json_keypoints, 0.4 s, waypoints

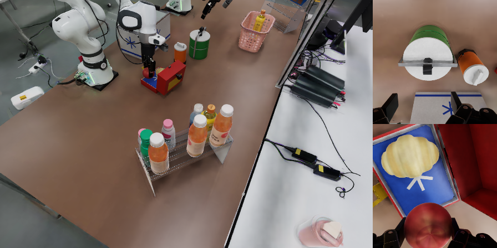R 282 -424 99, 7 -25 -96, 84 -51 19, 65. L 409 23 279, -37 1 -93, 4 -100 -2, 80. Camera 867 -1152 877, -24 54 -81, 88 47 5
{"right": {"points": [274.1, -393.7, 214.9, 247.0, -402.5, 90.9, 317.9, -445.8, 107.3]}, "left": {"points": [453.5, 22.0, 390.5, 410.9, -27.3, 277.9, 406.7, 73.0, 280.4]}}

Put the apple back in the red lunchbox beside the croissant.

{"right": {"points": [286.4, -379.5, 212.3, 276.7, -394.6, 91.5, 315.2, -417.0, 99.7]}, "left": {"points": [453.5, 22.0, 390.6, 410.8, -27.1, 278.1, 406.7, 72.7, 280.5]}}
